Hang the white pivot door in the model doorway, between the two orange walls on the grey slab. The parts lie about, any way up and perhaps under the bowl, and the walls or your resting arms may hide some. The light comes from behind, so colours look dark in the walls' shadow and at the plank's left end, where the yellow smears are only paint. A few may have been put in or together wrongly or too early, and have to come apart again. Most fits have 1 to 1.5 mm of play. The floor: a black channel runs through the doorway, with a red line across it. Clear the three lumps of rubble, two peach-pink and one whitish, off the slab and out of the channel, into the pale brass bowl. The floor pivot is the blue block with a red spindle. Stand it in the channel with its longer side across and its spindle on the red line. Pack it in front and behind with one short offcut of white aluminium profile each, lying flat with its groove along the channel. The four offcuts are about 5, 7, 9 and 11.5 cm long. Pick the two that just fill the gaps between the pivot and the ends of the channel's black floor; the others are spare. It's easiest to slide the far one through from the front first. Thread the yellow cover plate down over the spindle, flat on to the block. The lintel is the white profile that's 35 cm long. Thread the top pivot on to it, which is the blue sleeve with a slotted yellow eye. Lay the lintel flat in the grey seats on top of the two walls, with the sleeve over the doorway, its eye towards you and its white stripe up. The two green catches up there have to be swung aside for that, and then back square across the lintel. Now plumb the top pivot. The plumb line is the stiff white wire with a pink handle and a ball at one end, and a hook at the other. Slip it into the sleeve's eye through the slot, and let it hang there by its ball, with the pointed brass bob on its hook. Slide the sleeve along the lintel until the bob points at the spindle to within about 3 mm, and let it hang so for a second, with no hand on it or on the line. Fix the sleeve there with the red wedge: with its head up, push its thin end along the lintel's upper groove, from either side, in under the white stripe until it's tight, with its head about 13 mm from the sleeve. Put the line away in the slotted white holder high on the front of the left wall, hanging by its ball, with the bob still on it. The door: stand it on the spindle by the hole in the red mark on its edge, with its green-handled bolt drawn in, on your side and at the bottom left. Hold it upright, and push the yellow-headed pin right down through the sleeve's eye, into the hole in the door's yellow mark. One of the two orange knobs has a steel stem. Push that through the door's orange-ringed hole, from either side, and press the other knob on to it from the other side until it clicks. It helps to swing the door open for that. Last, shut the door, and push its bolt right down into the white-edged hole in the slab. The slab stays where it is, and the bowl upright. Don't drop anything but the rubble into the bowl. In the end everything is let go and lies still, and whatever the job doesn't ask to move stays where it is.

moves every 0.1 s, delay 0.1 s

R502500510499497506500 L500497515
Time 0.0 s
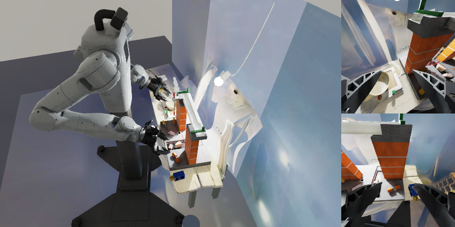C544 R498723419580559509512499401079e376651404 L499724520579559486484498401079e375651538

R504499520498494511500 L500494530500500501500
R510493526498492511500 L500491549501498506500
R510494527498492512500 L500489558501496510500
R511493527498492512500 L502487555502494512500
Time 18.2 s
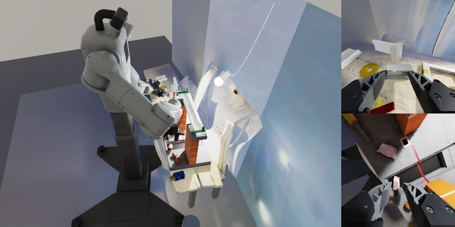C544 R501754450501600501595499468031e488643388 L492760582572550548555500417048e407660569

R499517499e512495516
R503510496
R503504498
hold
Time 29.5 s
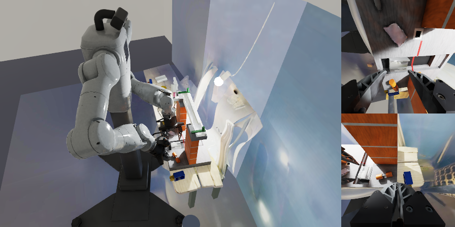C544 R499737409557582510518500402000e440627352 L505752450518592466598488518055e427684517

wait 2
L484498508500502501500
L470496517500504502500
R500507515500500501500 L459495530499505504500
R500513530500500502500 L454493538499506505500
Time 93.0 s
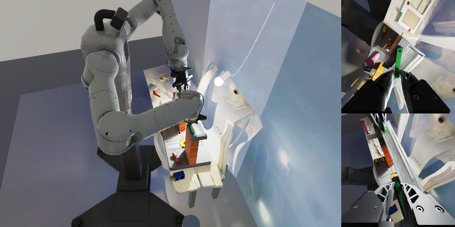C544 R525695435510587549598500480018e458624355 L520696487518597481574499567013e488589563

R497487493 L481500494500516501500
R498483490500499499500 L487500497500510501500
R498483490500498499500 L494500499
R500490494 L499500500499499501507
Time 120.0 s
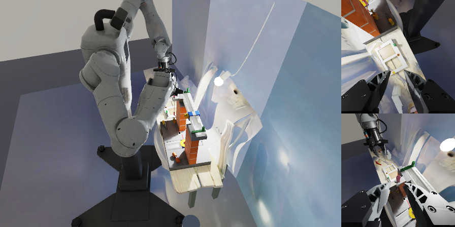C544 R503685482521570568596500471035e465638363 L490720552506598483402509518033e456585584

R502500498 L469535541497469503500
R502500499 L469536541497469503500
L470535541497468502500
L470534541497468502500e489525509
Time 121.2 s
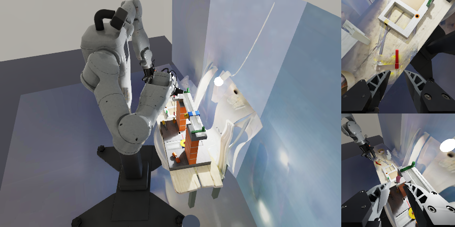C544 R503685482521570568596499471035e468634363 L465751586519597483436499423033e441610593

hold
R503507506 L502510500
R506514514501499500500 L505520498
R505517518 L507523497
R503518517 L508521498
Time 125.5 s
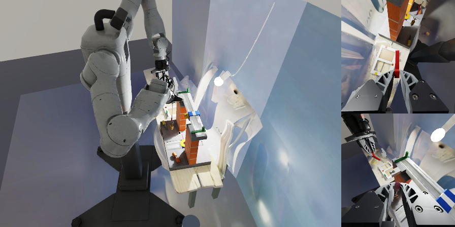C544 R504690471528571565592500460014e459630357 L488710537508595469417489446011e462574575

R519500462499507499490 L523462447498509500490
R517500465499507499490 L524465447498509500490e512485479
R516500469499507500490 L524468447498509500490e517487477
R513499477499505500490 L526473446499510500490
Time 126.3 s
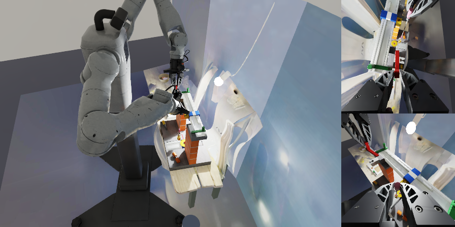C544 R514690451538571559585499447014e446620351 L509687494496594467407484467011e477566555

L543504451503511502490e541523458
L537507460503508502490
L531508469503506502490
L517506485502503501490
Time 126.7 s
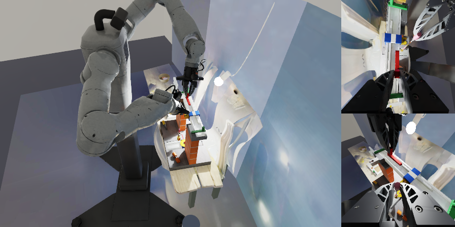C544 R514690451538571559585499447014e446620351 L524688477489595472404482479011e491572539

L506502495
hold
hold
R505501501
R509501502499500499490
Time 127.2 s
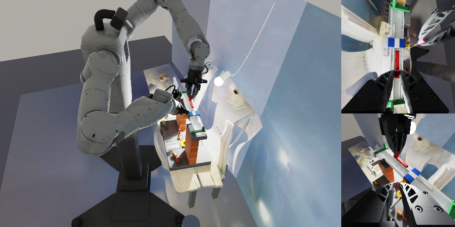C544 R514690451538571560585499447014e446620351 L527689474488596473404482480011e493574535

R511501502
R512500503
R512500502
R511499502
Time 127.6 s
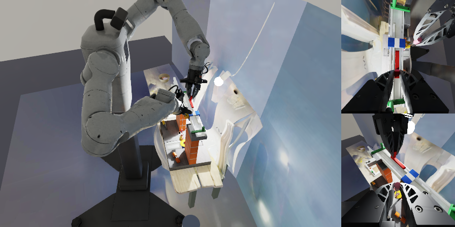C544 R518690452538571559585498447014e449622352 L527689474488596473404482480011e493574534

R510500502
R510500502
R507502502
R504503501
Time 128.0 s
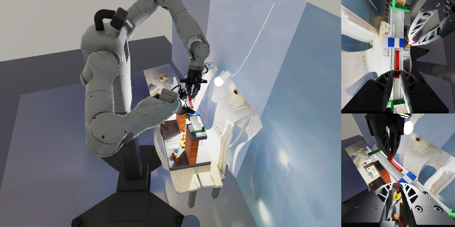C544 R521691452538571559585498447014e452624353 L527689474488596473404482480011e493574534

R501505501
R500506500
R500504500
hold
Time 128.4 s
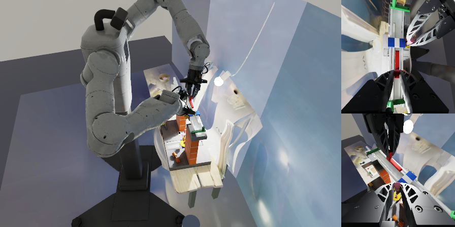C544 R522692452538571559585498448014e452624353 L527689474488596473404482480011e493574534

R501501500500500499520
R501501500500500499520
R500501500500500500515
hold
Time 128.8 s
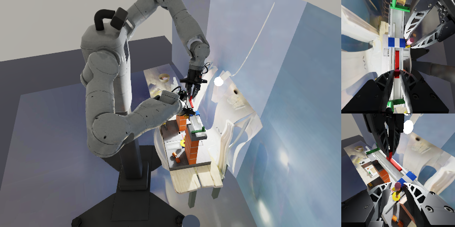C544 R522693453539571559585497448032e452624353 L527689474488596473404482480011e493574534

hold
hold
hold
R498496496
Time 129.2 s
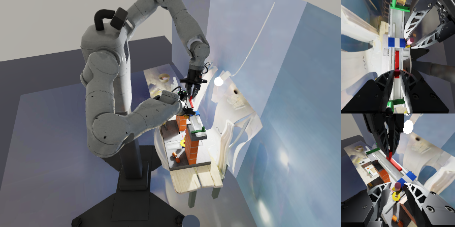C544 R522693452539571559585497448033e452624353 L527689474488596473404482480011e493574534

R495491493
R494487490
R494485488
R495486489
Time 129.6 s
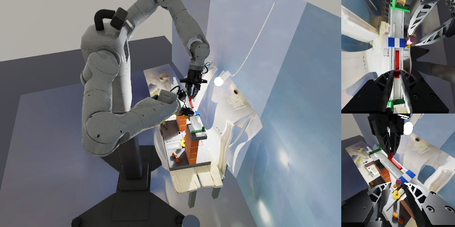C544 R519690450538571559585498448033e449621352 L527689474488596473404482480011e493574534

R496487490
R497492494
R500497498
R500499500
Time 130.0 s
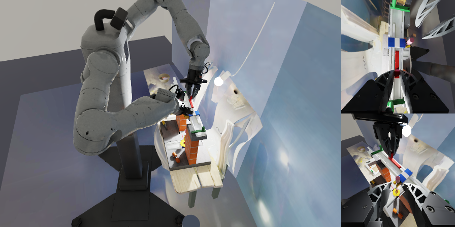C544 R518686446539571559585497448033e444618351 L527689474488596473404482480011e493574534

hold
R495512499504505497506
R490525498507510493506
R481540496509512493500
R480545498511513493500
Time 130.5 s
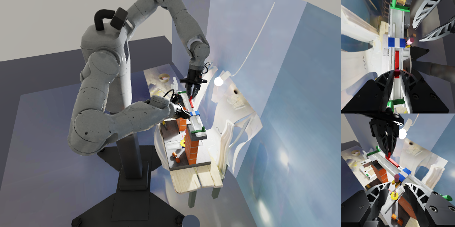C544 R518691446551561560579493439038e442619351 L527689474488596473404482480011e493574534

R483552498511515493500
R486554501511515492500
R486557503513515492500
R487559504513515491500
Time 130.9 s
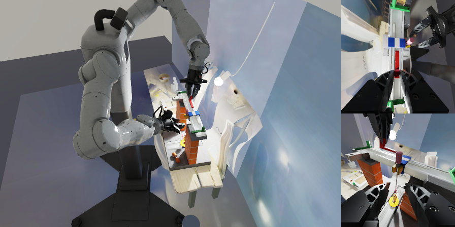C544 R515708445573540555562494422038e445631354 L527689474488596473404482480011e493574534

R488555504511513492500e501563529
R490547504509511493500e493556531
R494528500505507497500
R496512501
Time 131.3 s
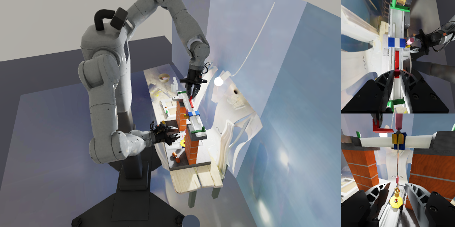C544 R512727447586523546547500412038e447652363 L527689474488596473404482480011e493574534

hold
hold
hold
R502482502500505500500
R503465504500509500500
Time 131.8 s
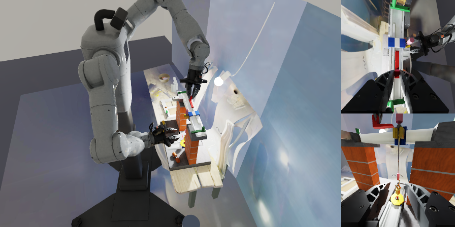C544 R511727446587523544545500411038e446654365 L527689474488596473404482480011e493574534

R502445508501512500500
R503436507501515500500
R502442509502513500500
R502453508502511500500e492507504
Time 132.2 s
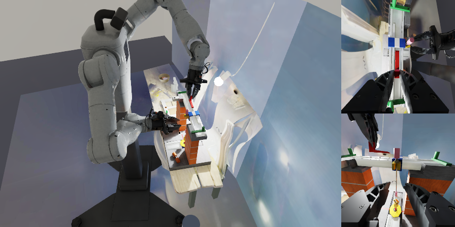C544 R513707448594523526527499404038e445652363 L527689474488596473404482480011e493574534

R501475505501506500500e492507503
R499492502
hold
hold
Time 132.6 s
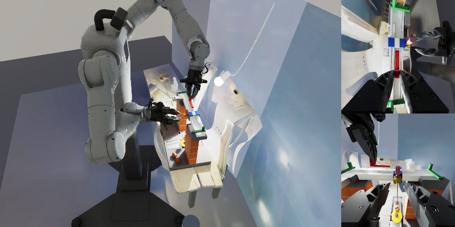C544 R513698450595523520520500402038e443654364 L527689474488596473404482480011e494574534

hold
R508501501 L500505498
R516503503 L500510497501501500490
R519503504 L499513496
R517502504 L500513496
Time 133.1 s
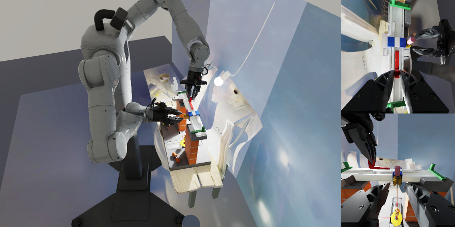C544 R517699450595523520520500402038e444655365 L527692474488596474403483481011e494575533

R515502504 L503509497
R514502503 L506504498
R509501502 L504502498501500495490
R504500501 L500502498502500489490
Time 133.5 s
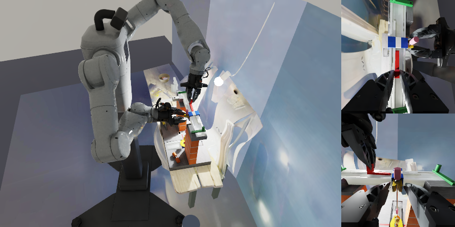C544 R522700452595523520520500402038e447656366 L528695473488596475403483481011e496577532

R501500501500499500462 L499502498502501488490
R500500500500499501462 L499501498502501489490
R501500499500500500477 L500501495501500494490
R501500499500500500479 L500501492e503505502
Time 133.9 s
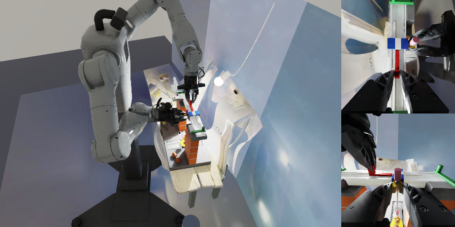C544 R523700452595523520521500402022e447656366 L528695471503597477402499481011e494575532

R500500500500500500479 L501501491499500500490e504507502
R500500500500500500479 L501502491
L500502495
L499502498
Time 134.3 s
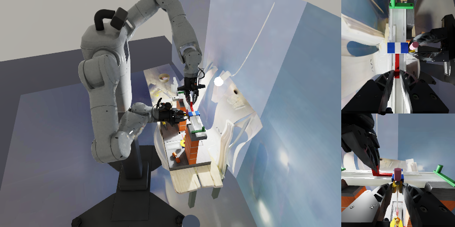C544 R523700452595523520521500402022e447656366 L528695468504597477402500482011e495576531

hold
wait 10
L500502495
L501503490
L501503487501500501490
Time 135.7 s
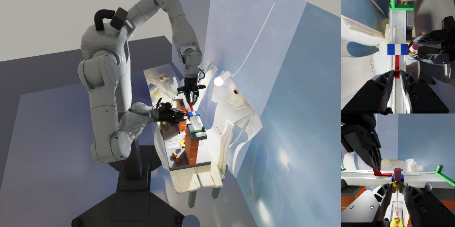C544 R523700452595523520521500402022e447656366 L528695467504597477402500481011e495576530

L501504488502500501490
L501504488
L502504486
R500500502 L502504484497501499490
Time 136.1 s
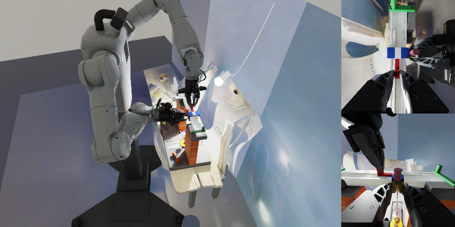C544 R523700452595523520521500402022e447656366 L528695465503598480402499481011e496577527

R500500500 L500500500500500500490
L500500500500500500490
L500500504
L501500504
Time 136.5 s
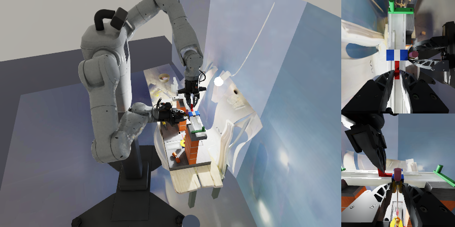C544 R523700452595523520521500402022e447656366 L528695463503598479402499481011e496577527

L501500503
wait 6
L500500499
R500498501 L500501497
L501502495
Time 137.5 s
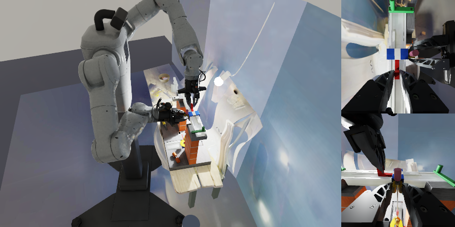C544 R523700452595523520521500402022e447656366 L529695464503598479402499481011e496577527

L500503494501501500490
L500503494
L500503494
L500504494
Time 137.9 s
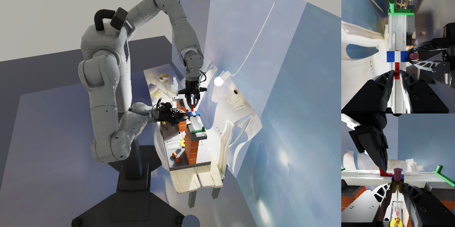C544 R523700452595523520521500402022e447656366 L529695462503598480402500482011e497578525

L500504494
L500504496
L499504497
L499504498
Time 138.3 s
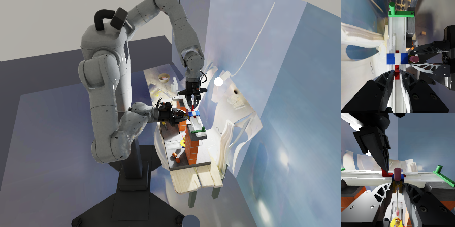C544 R523700452595523520520500402022e447656366 L529695461503598480402499482011e497578524

L499504499
L499504499
L499504499
L499504499
L499504499
L499504499
L499504499
L499504499
L499504499
L499504499
L499504499
L499504499
L499504498499500500490
R500500501 L499504496
R499500502 L500504495498500500490
R499500502 L500505494
R500500502 L500505494
L500505494
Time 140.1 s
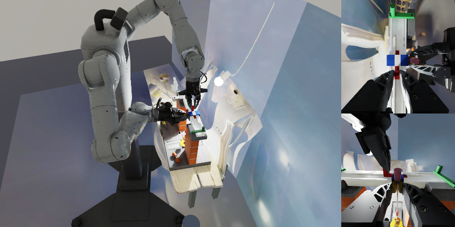C544 R523700452595523520520500402022e447656366 L530695460503598479402499481011e497578525

R500500501 L499503498
R500500500 L499501501501501500490
L499501501
L499501500
L499501500
hold
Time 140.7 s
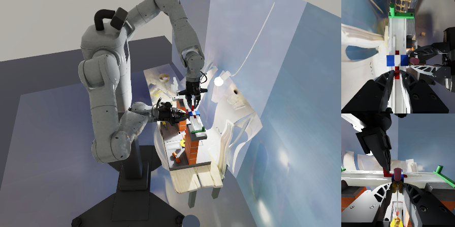C544 R523700452595523520521500402022e447656366 L530695460503598479402499482011e497578524

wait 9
L499501500500500500514
L499501500500500500514
L499501500500500500511
L498501499
L498501499
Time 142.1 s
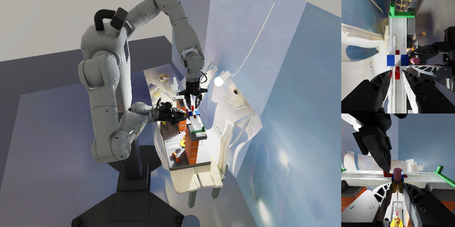C544 R523700452595523520521500402022e447656366 L530696461503598479402499482024e497578524

L498500499
hold
R500501499500500500517 L498490501
R500501499500500500517 L498480503
R491499497499500500514 L498475501497502499511
R482498493 L496476499494504499511
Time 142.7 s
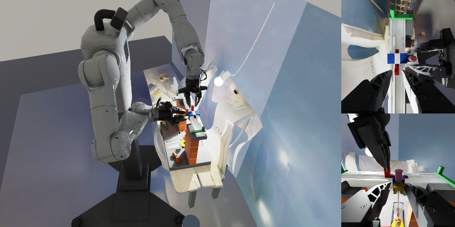C544 R522699453595522521522501402037e447656366 L529691462503598479402499482026e495576527

R477500492 L488484492487510499506
R477500492 L482490485481514498500
R484514493495493500495 L480494487482513500500e500512534
R491528495491485499495 L483497491486511501500e501514528
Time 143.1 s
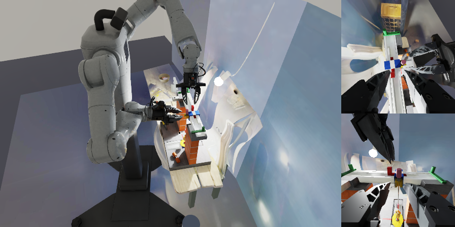C544 R514697452595522524524500403037e444653364 L525685458501591460400500498034e493574536

R495538493486480497500 L490498493492505500500
R495540495484477496500e497485491 L495499497
R494540497483476496500e498489493 L498498498
R493538499484476497500 L499498498
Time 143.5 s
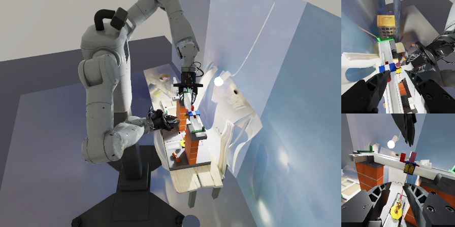C544 R510710454583523550554482418033e443647360 L522685456498587451400500504034e493577542

R492534505484476498500 L499498498
R491532509484476498500 L499499498
R489528516483477498500 L499499499
R489526521482478499500 L499499499
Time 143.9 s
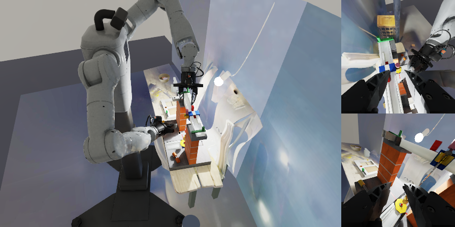C544 R504724459561535571579465450033e446645359 L522685456498587451400500504034e493577542

R487521528481479501500 L499499499
R487519530479481502500 L499499498
R487514534480484503500 L499499498
R488512534480487503500e521521522 L500499499
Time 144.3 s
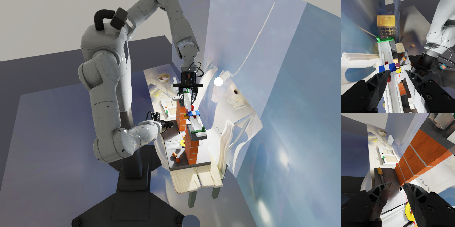C544 R497734470536559572590458489033e453649363 L522685456498587451400500504034e493577542

R489510532480490503500e522524528 L499499499
R490508530480493503500
R491508528480494502500
R491508527481495502500
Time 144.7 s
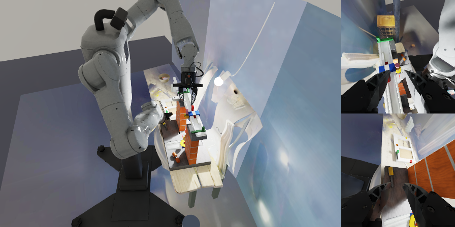C544 R491739481523581553592464515033e463657375 L521685456498587451400500504034e493577542

R494508521484497501500
R497506516487498500500
R498507511489499501500
R499506510490499501500
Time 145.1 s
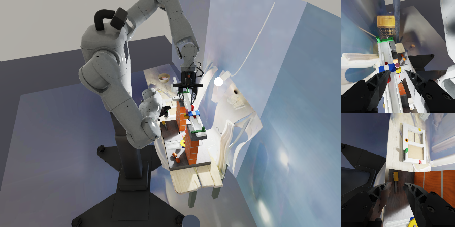C544 R488742489519592535592471526033e473663391 L521685456498587451400500504034e493577542

R499506507491500500500
R500505505490501499500e443546523
R496506505489503500500e440547528
R492509504487505502500e449539534
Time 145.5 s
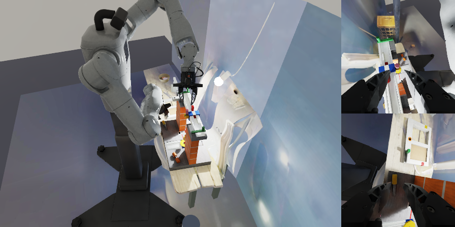C544 R488743492519594527590472533033e471668399 L521684456498587451400500504034e493577542

R492509500490505503500e466525526
R492506500495504503500e481512514
R496504500
R500503499
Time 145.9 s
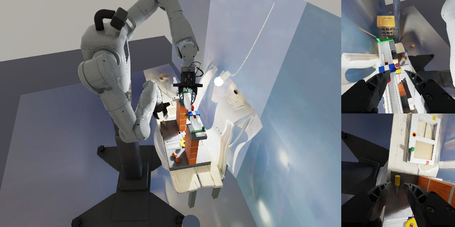C544 R486745493518597517592477533033e460677406 L521684456498587451400500504034e493577542

R500502499
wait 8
R502511502 L500508495499501501500
R504521504501500501500 L500516490
R503525503 L499520490
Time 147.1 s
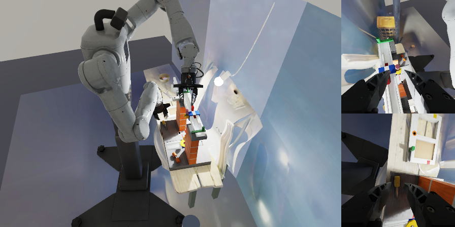C544 R487748494518597517592477532033e459678408 L522686455498587450400500505034e494578541

R503523502e477510512 L499519490
R501516502e477509511 L499514493
R497512501 L499509495
R499506501 L500505497
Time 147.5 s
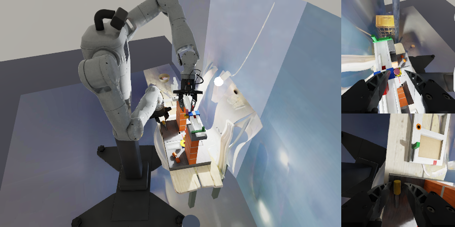C544 R488756495518597517592477532033e452681411 L521692451497587450400500505034e497583538

L500502499
R500499500500500500467 L500501500500500500466
R500499500500500500467 L500501500500500500466
R500500500500500500481 L500501500500500500480
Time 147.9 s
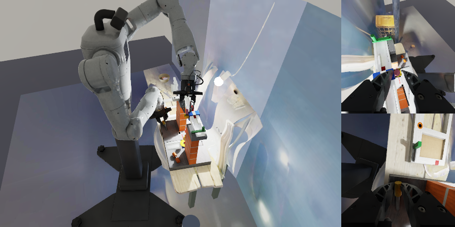C544 R488757495517597517592478532018e451681412 L521693451497587450400500505017e498583537

R501500500500500500485 L500501500500500500487
R501500500500500500485 L500501500500500501487
R501500500500500500485 L500501500500500501487
hold
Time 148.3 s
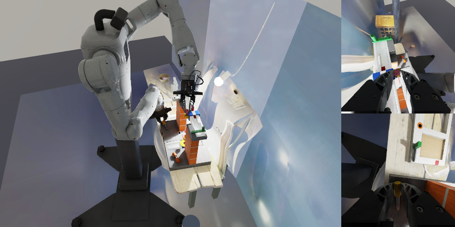C544 R488757495517597517592478532016e451681412 L521693451497586450400499505014e498583537

hold
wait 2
R499486497501499500490
R497472495502498500490
R504469479513494498490
